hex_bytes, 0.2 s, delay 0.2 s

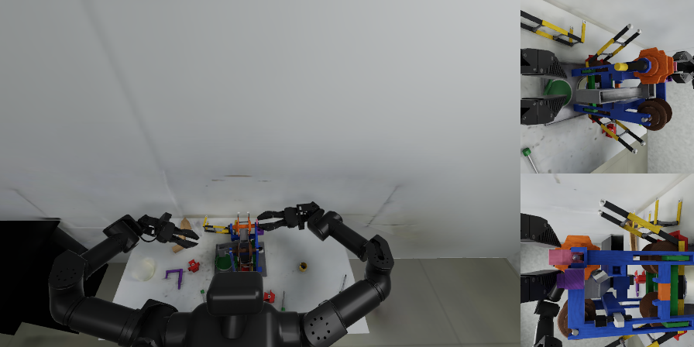R 20 928 527, -98 18 -8, 8 0 -100, 34. L -292 1021 473, 81 59 -1, -1 0 -100, 24. Camera 1232, 2 74 67, 100 -2 0

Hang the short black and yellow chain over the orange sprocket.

7ED84170587F7DC87FACC7A76D38C67EF6FF80EC8B
